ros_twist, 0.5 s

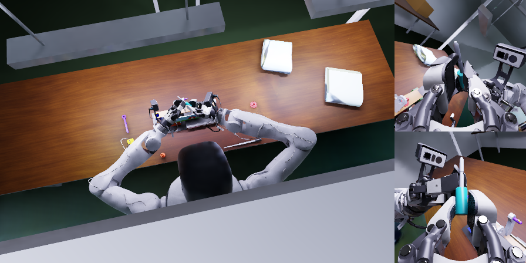R 454 -14 358, 50 87 3, 81 -45 -37, 15. L 468 16 371, 58 -76 28, -64 -21 74, 6. Camera 63 16 1425, 23 -4 -97, -20 -98 -1

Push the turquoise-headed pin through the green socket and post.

right_twist: {linear: {x: 0.000, y: 0.000, z: -0.001}, angular: {x: 0.00, y: 0.00, z: 0.00}}
right_gripper: {position: 0.000}
left_twist: {linear: {x: 0.001, y: 0.000, z: 0.000}, angular: {x: 0.00, y: 0.00, z: 0.00}}
left_gripper: {position: 0.021}
